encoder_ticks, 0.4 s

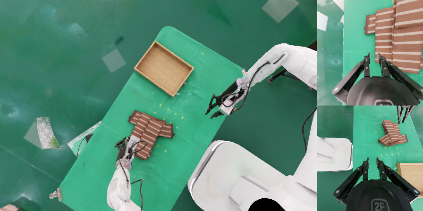R joints 62 -19 -48 68 -56 -73 -23, 265 -253 168, 10 65 -76, 99 -4 9, 27. L joints -92 74 63 -36 106 53 -13, 547 97 53, 29 -33 -90, -96 -11 -27, 26. Camera 443 -52 1244, 6 -9 -99, -83 -55 0
2758,1835,1507,2824,1413,1217,1781,27,1003,2890,2766,1633,3256,2649,1897,26

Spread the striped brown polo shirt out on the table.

2758,1835,1507,2824,1413,1217,1781,26,1010,2913,2767,1681,3256,2629,1922,26
